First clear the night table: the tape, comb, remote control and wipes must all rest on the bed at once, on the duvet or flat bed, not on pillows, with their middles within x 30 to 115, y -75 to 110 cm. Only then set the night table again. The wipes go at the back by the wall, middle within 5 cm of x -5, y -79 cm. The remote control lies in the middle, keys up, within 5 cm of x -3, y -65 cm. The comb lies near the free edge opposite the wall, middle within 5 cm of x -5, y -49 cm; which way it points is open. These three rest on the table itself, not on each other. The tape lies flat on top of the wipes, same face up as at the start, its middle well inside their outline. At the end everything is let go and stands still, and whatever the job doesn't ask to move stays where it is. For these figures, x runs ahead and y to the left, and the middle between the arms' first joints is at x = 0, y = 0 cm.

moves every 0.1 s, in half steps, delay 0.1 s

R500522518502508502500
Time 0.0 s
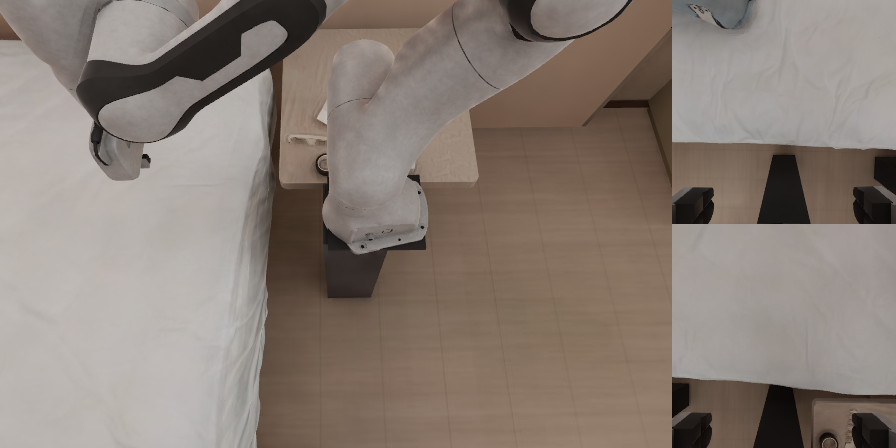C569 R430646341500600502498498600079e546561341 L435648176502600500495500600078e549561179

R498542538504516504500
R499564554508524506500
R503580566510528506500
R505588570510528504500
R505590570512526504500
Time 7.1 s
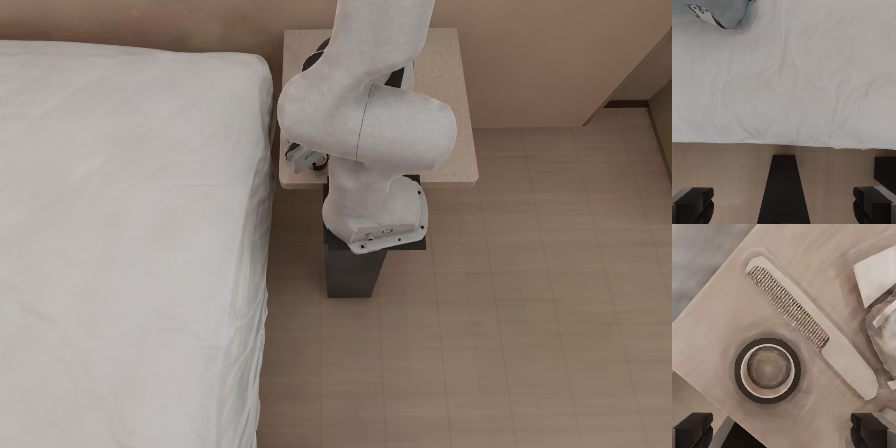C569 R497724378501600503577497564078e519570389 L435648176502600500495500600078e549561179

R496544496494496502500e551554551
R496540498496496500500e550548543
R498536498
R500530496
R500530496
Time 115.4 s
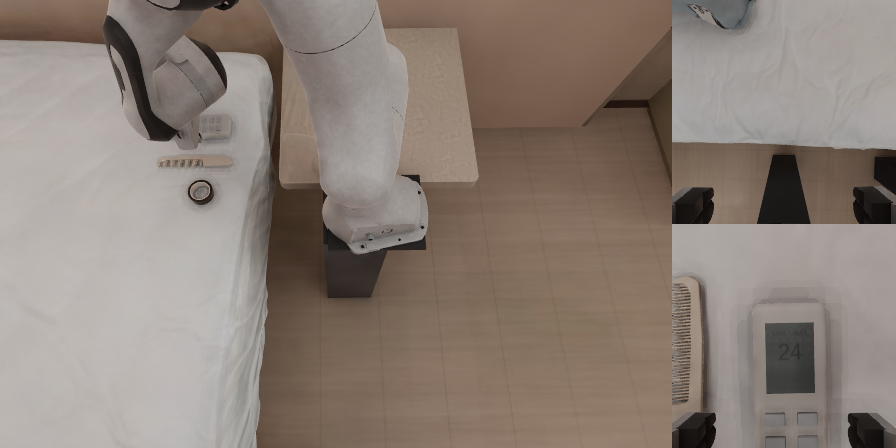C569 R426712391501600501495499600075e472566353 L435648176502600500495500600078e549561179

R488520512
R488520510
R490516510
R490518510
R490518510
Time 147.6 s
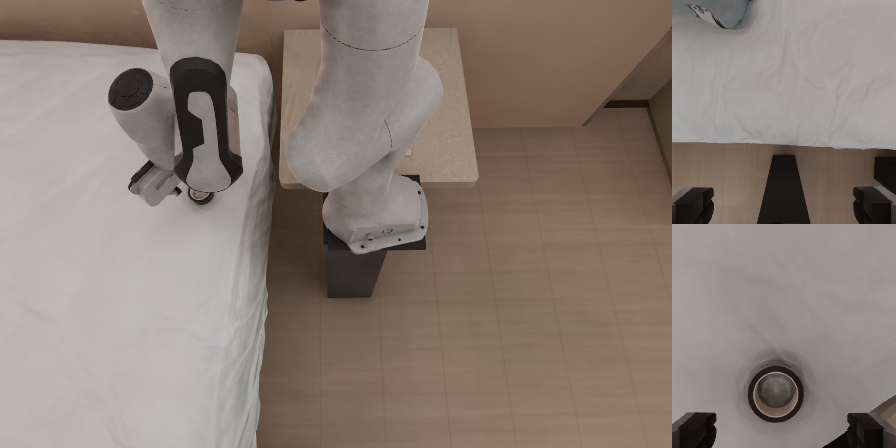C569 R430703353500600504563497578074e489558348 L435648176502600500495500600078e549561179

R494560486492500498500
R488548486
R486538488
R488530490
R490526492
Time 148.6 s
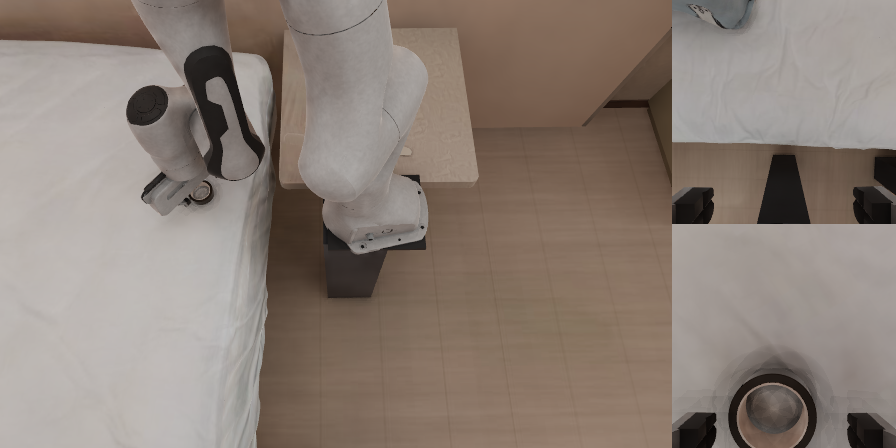C569 R430715353501600500564499577074e475565358 L435648176503600500495500600078e549561179

R492516492
R492516494
R492514494
R492512494e484512512
R490510494e486510512
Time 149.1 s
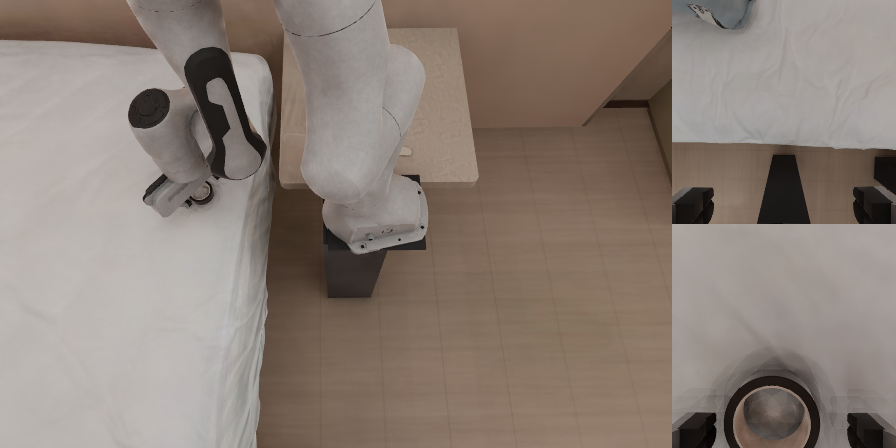C569 R430717352501600500564499577074e473566358 L435648176503600500495500600078e549561179

R490508496
R492508496
R492508496
R494506496
R496506498
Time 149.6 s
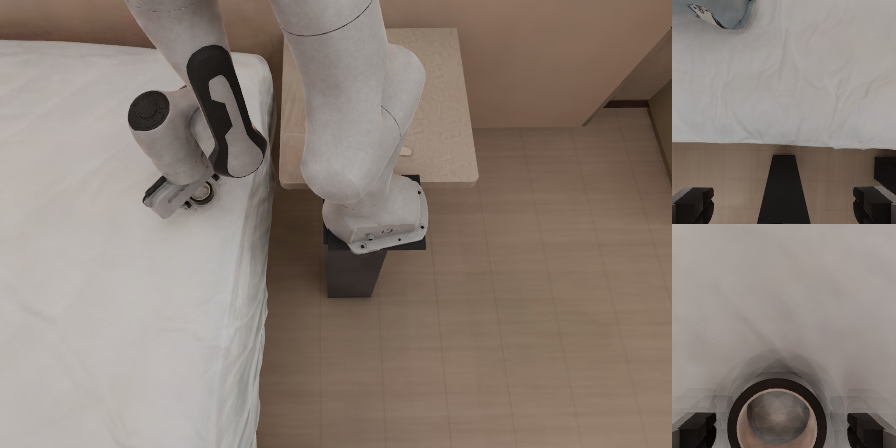C569 R430717352500600500563500577074e472567359 L435648176503600500495500600078e549561179

hold
hold
hold
hold
hold
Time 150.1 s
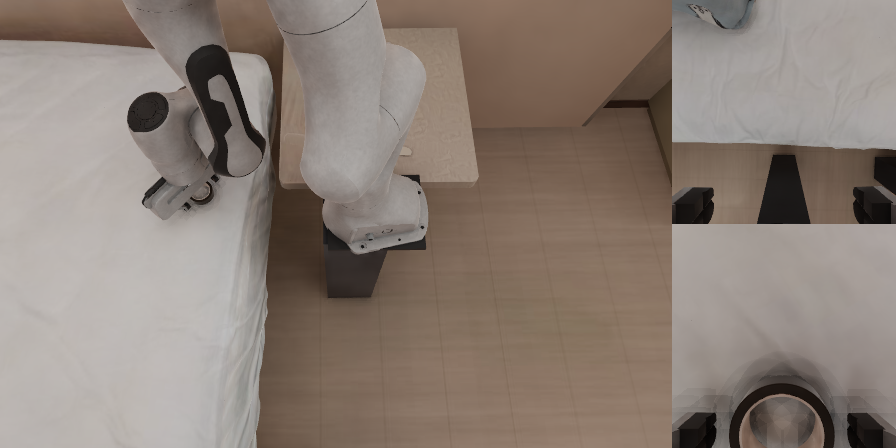C569 R429718352500600500563500578074e471568360 L435648176503600500495500600078e549561179

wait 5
R500496500500500500495
R500496500500500500495
R502496500500500500491
R502496502500500500491
R502498502500500500495
R502498502500500500491
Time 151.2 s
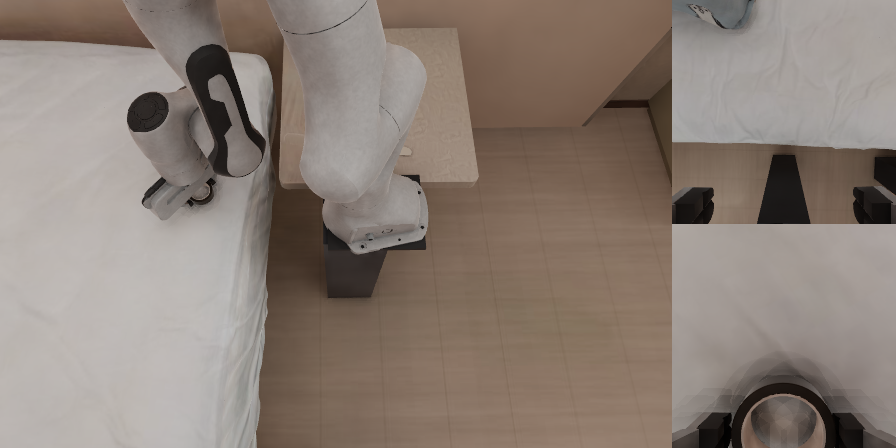C569 R429718352500600499563500578056e471568360 L435648176503600500495500600078e549561179

R504492502502500500495
R504492502502500498491
R504494502502500498491
R504494502502500498495e502498496
R504494502502500500495
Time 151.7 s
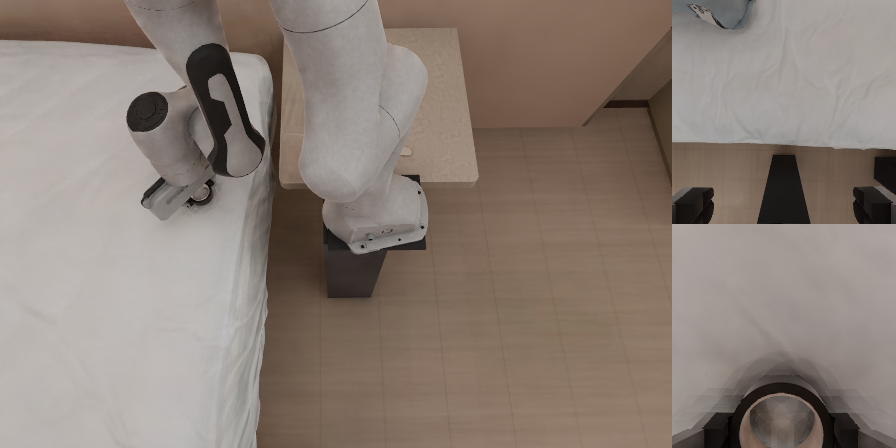C569 R429718351500600499563501577052e472568361 L435648176503600500495500600078e549561179

R506468504502500500495
R506444506502500500506
R518428520
R536418538504500500500
R559436563508502498500
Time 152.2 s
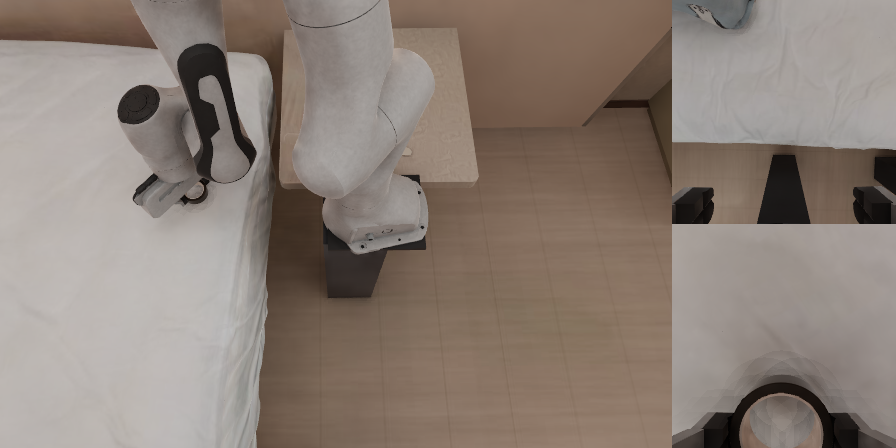C569 R427713351500600497564502576052e477565360 L435648176503600500495500600078e549561179

R575456579510504498500
R581478585510506496500
R579488583508508496500
R573494581504508498500
R569496581504506498500
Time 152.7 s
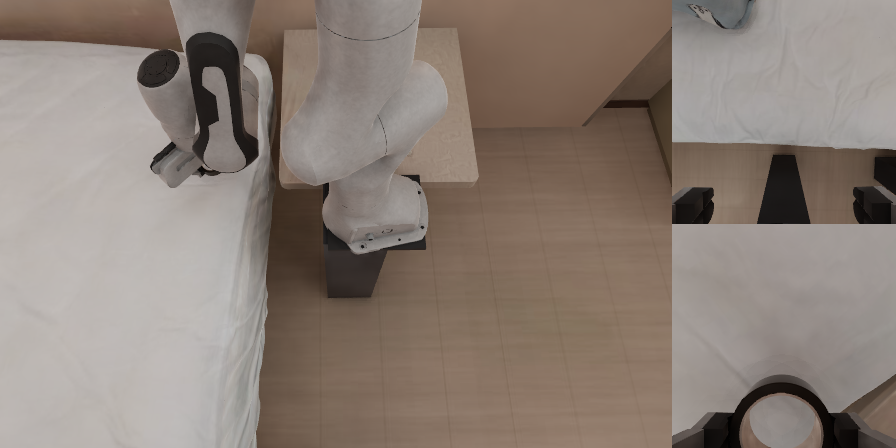C569 R438707365502600501568498573052e490558355 L435648176503600500495500600078e549561179

R567496581504506498500
R567496581502506498500
R569494577502506498500
R571494577502506498500
R573492575502506498500
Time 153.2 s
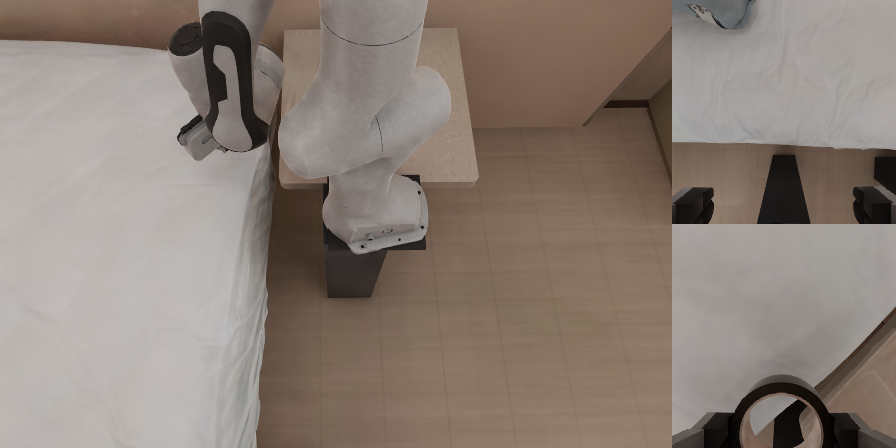C569 R450707379505600501572496569052e494558357 L435648176503600500495500600078e549561179

R575492573500506498500
R577492571500506498500
R577492569498506498500
R579492569498508500500
R579494567496506500500
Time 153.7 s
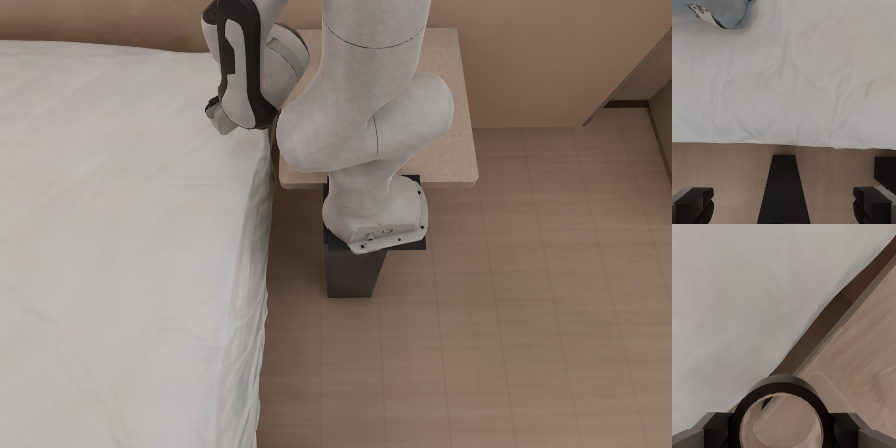C569 R462707393506600499576496565052e499557359 L435648176503600500495500600078e549561179

R579496567498506502500
R577500567498506502500
R573502569498508504500
R569506573496508506500
R565510575496508508500
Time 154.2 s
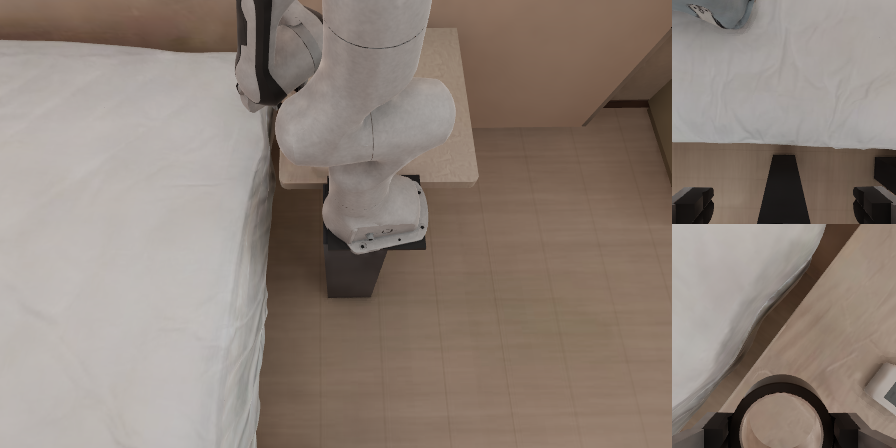C569 R477707405505600497579498561052e503557362 L435648176503600500495500600078e549561179

R563516577496508508500
R561522577496508508500
R561528577496508508500
R561530579496506508500
R561532579496506508500
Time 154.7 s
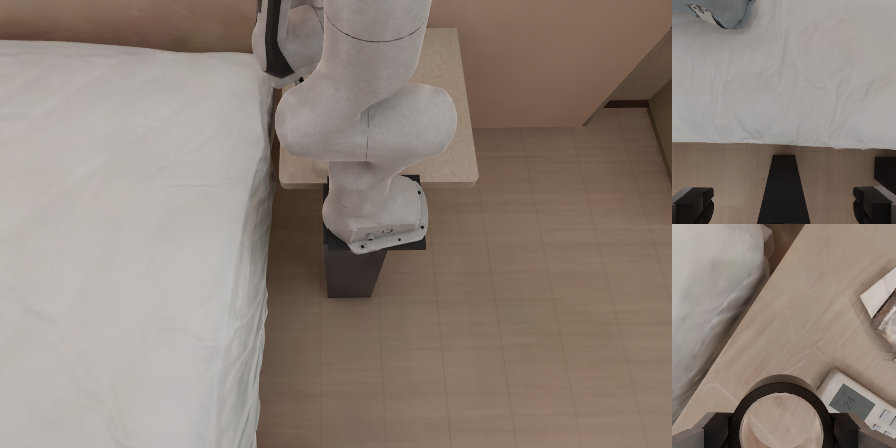C569 R490706418502600498583500556052e508558367 L435648176503600500495500600078e549561179

R561532581498506508500
R561532579498508506500
R563532579498508504500
R563532579498508504500
R565532579498506502500
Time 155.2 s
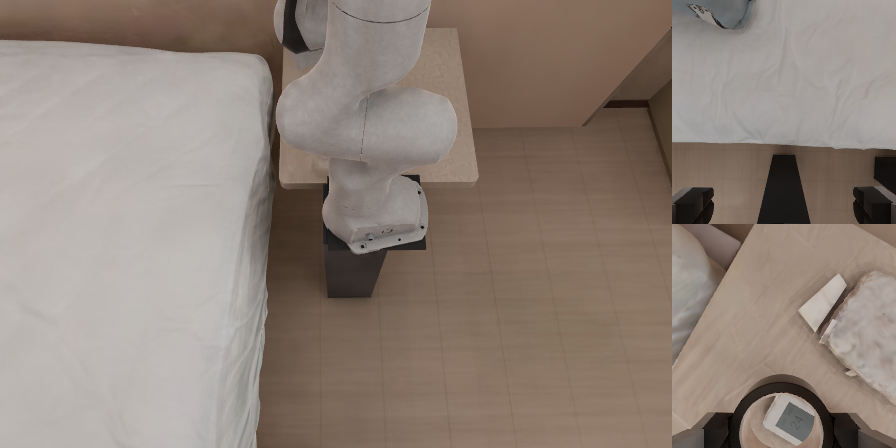C569 R502709432499600499586502551052e513562376 L435648176503600500495500600078e549561179

R565532581500506502500
R567532581500506500500
R569532579500506498500
R565538575
R559542567498502498500
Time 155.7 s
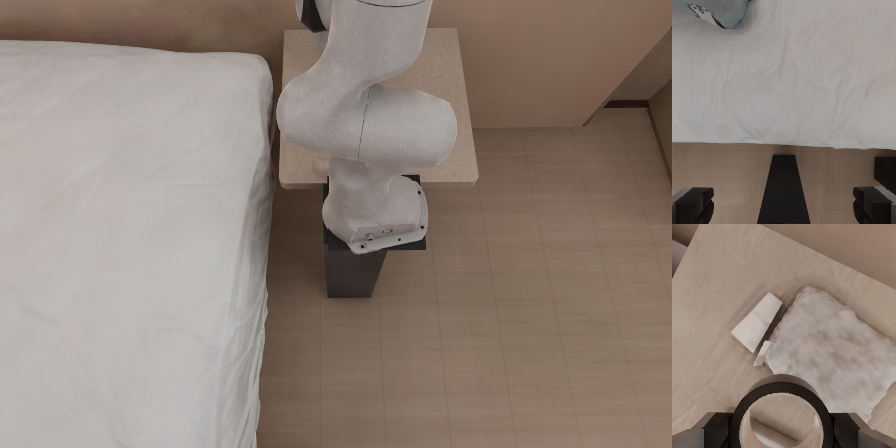C569 R514711445499600500589501545052e518566383 L435648176503600500495500600078e549561179

R547544555e507542558
R536550540498500498500e503544558
R524552530
R514552524
R508546522
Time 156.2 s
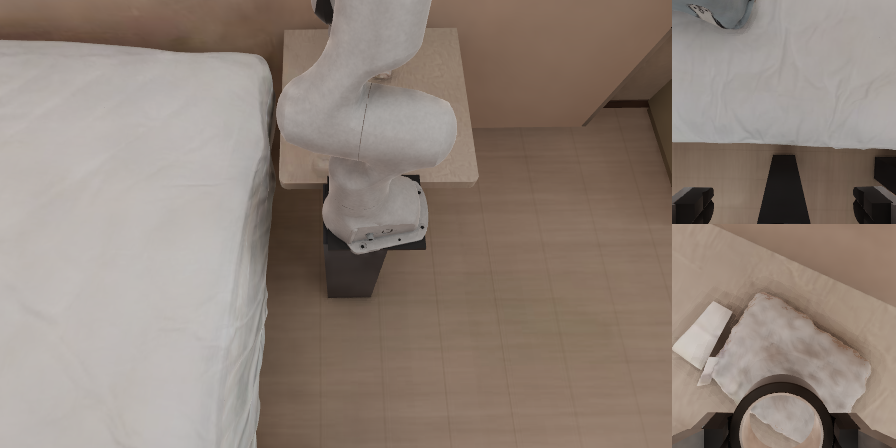C569 R522716452500600499590500543052e520571390 L435648176503600500495500600078e549561179

R506542518
R504538516
R504538514
R504532512
R504530512
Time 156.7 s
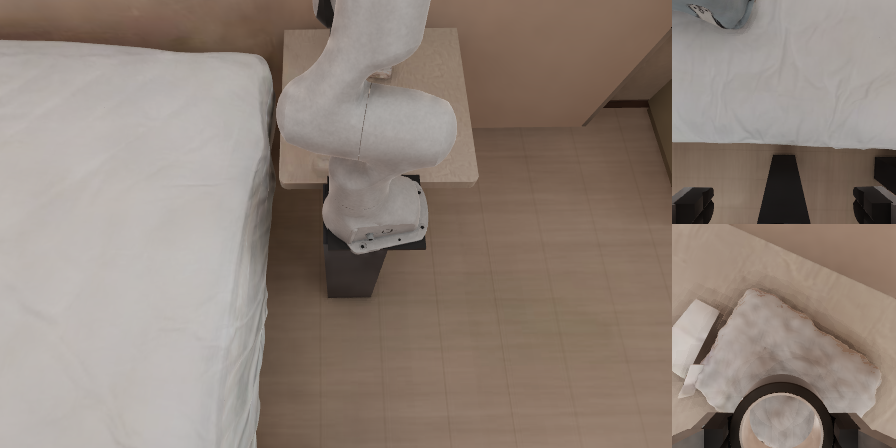C569 R522721453500600498591501542052e521574394 L435648176503600500495500600078e549561179

R504530512
R504526512
R504522512
R504520512
R504516512
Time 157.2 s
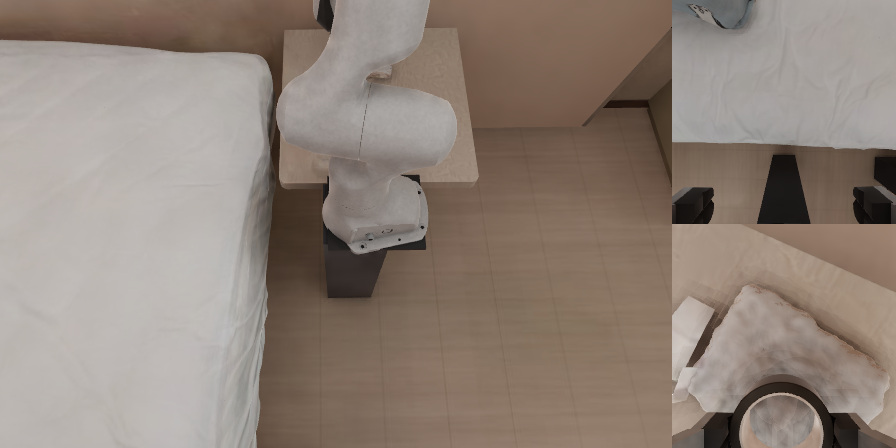C569 R522723453500600498591501542052e521576396 L435648176503600500495500600078e549561179

R502516510
R500512508
R500506504
hold
hold
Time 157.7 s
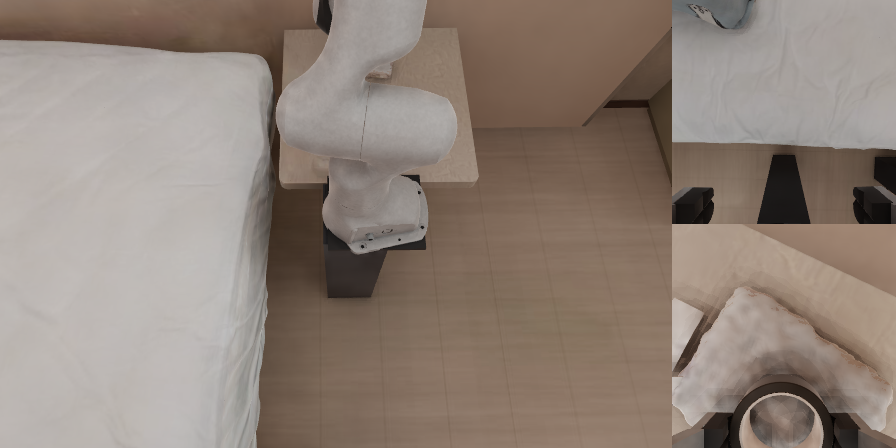C569 R522725455500600500590500544052e520578398 L435648176503600500495500600078e549561179

R500496498
R500496498
R500496498
R500496498
R500496498
R500496498
R500496498
R500496498
R500468496500500500524
R500442496500500500524
R500418488500500500516
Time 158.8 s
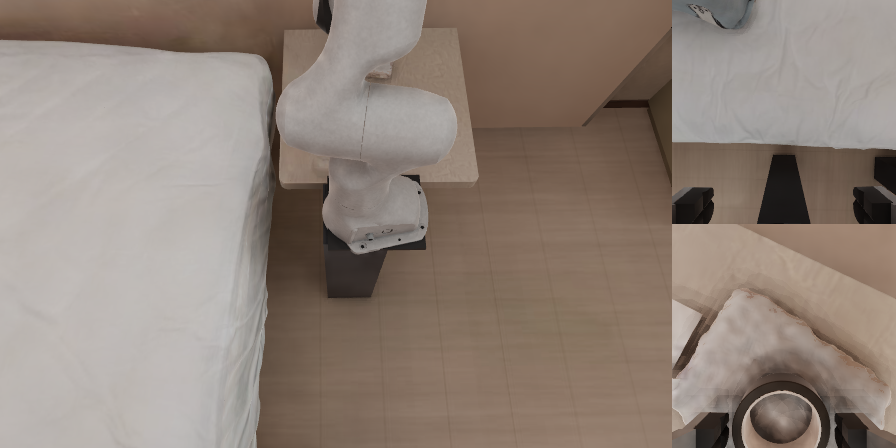C569 R523725456500600500590500544068e520577397 L435648176503600500495500600078e549561179

R498402476
R496396460
R497396448
R499400440
R501404436
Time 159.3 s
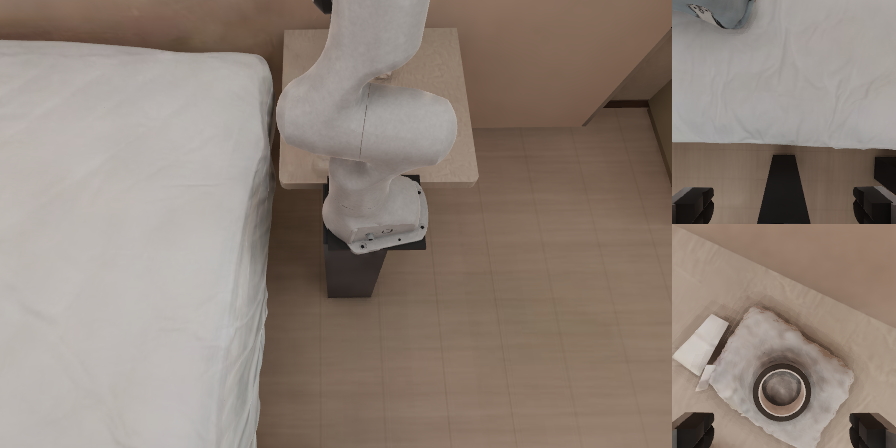C569 R523710455501600501590499544076e519568387 L435648176503600500495500600078e549561179

R501430446
R500456460
R500478470
R500492478
R500498482
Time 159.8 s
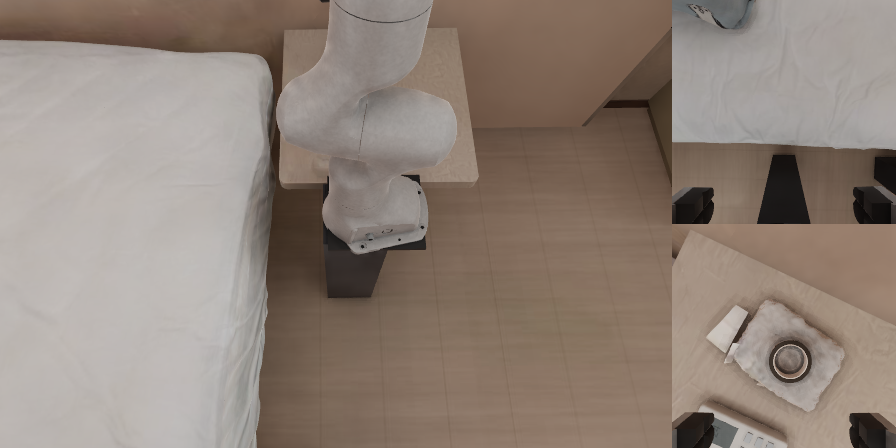C569 R523700449501600502590499544076e517561375 L435648176503600500495500600078e549561179

R502498484
R502496488
R502494492
R500492496
R500494498
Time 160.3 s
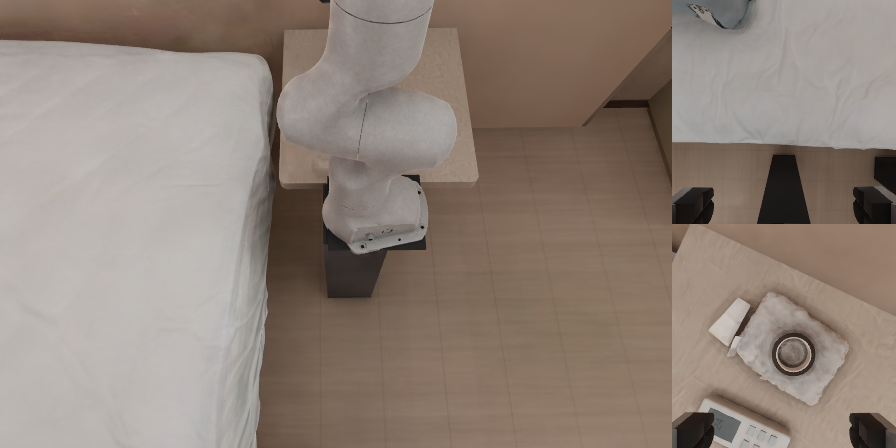C569 R523700448500600500590500544076e517561374 L435648176503600500495500600078e549561179

R498496498
hold
hold
hold
hold
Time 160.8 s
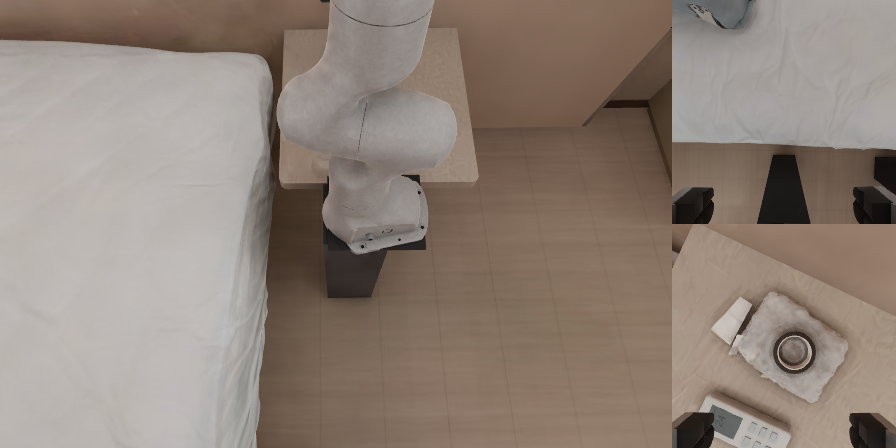C569 R523699447500600500590500544076e517561373 L435648176503600500495500600078e549561179

hold
hold
hold
hold
hold
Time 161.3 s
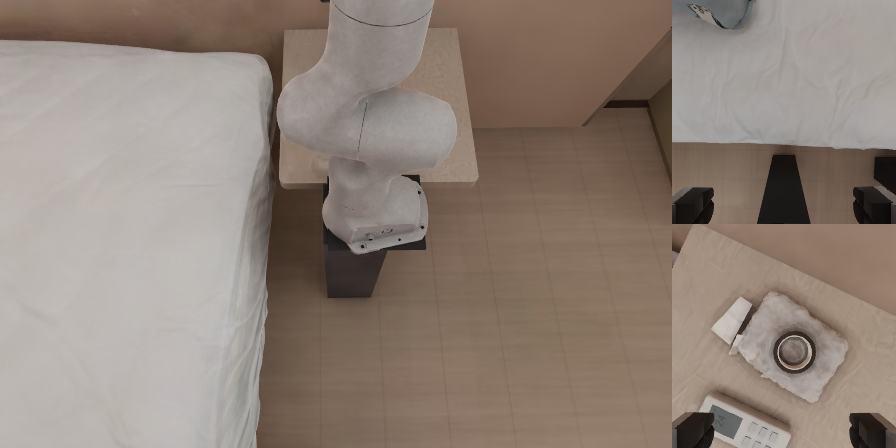C569 R523699447500600500590500544076e517561373 L435648176503600500495500600078e549561179

hold
hold
hold
hold
hold
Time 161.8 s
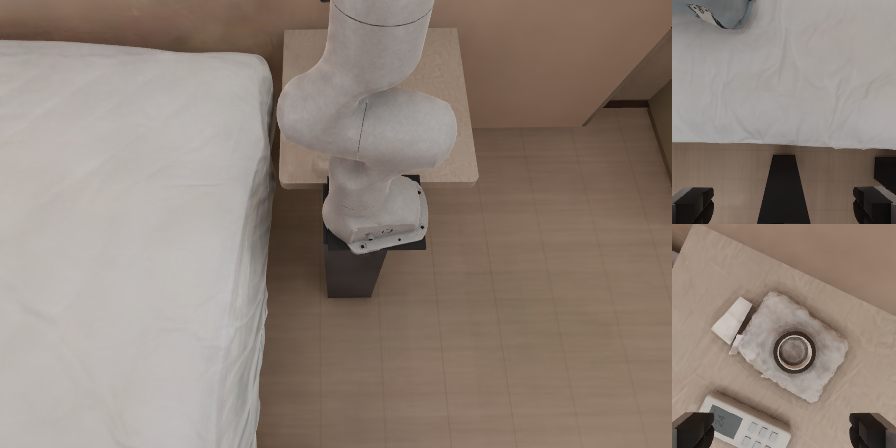C569 R523699447500600500590500544076e517561373 L435648176503600500495500600078e549561179

done
